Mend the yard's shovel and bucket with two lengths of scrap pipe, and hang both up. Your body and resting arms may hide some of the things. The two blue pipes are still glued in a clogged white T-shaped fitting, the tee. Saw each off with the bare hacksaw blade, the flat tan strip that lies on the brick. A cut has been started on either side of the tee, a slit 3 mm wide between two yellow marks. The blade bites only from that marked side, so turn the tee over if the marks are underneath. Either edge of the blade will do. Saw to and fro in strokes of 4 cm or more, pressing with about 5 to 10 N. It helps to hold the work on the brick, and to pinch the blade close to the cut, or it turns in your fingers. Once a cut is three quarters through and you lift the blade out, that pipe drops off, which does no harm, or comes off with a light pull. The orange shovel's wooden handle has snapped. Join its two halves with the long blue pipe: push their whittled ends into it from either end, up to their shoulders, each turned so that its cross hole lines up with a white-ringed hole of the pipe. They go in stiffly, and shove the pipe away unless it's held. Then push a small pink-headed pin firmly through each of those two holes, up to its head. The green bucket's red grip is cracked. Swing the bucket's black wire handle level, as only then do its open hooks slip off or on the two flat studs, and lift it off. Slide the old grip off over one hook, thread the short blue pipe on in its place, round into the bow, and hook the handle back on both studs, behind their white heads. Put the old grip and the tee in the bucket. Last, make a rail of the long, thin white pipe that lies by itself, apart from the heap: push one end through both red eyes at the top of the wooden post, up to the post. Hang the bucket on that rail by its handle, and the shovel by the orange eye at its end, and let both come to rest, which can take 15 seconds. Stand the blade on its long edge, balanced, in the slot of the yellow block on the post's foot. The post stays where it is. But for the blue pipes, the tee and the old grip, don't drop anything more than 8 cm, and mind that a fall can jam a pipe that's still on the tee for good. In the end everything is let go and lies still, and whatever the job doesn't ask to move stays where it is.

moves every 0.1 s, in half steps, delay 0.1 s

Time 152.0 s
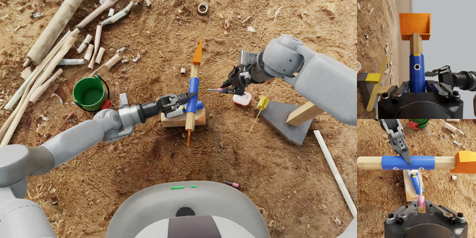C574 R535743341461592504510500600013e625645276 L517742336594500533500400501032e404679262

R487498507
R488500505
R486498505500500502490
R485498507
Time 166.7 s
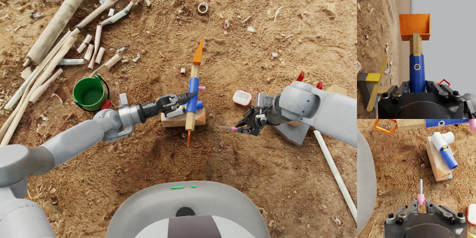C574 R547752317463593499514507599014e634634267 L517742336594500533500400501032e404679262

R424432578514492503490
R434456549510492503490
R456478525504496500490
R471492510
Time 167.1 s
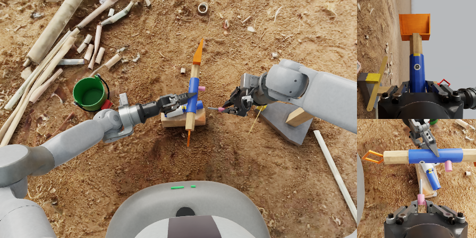C574 R537745325463593502511502599014e629632273 L517742336594500533500400501032e404679262

R475492510e480482521
R479492508502498502490e483476519
R485496507
R486498503
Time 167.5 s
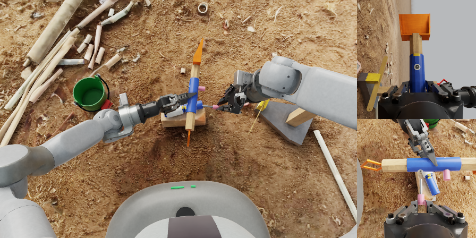C574 R534744326462592502510502599014e626629277 L517742336594500533500400501032e404679262

R484496505
R483494507e483478515
R490494505e487478513
R498498504
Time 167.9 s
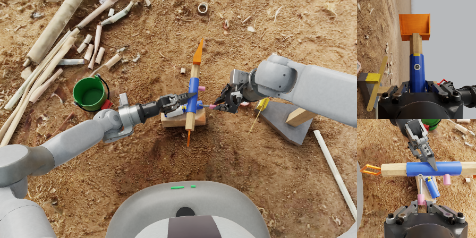C574 R531743327462592503510501599014e624628278 L517742336594500533500400501032e404679262

hold
R496496502
R498496500
R498498502
R498498502
R498496502
R498496502
R498496502
R498496502
R498496502
R498498500
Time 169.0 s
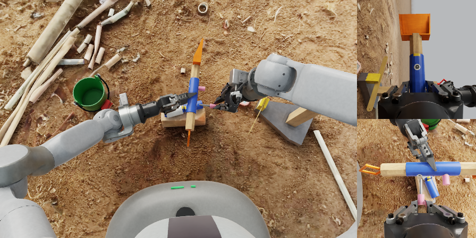C574 R531744327462592503510501599014e623627279 L517742336594500533500400501032e404679262

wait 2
R494498498502498498490
R490496495500498494490
R486496497
R482496501e477474518
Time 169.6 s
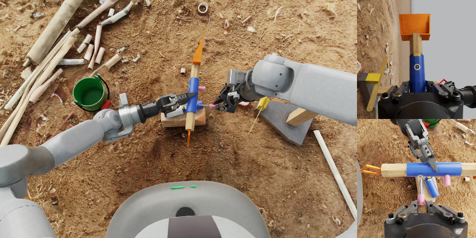C574 R530743326464593502509501600014e622625280 L517742336594500533500400501032e404679262

R484498503e477472518
R488504503
R482502503
R478502502
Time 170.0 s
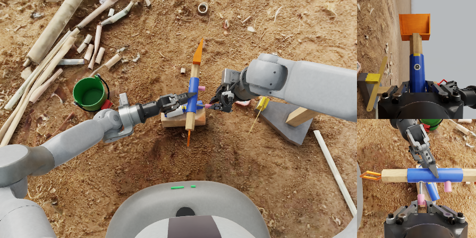C574 R526743327464593502509501600014e617622284 L517742336594500533500400501032e404679262

R476502502e470478520
R478502502e468472520
R488502501
R488500501
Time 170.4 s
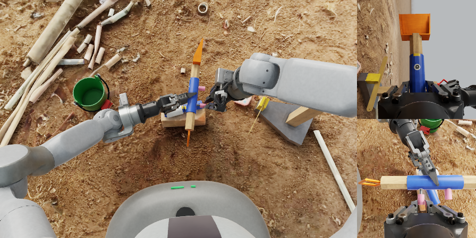C574 R523743327464593502509501600014e613620286 L517742336594500533500400501032e404679262

R486500501
R484500503e473476514
R484500503e471472514
R490502501
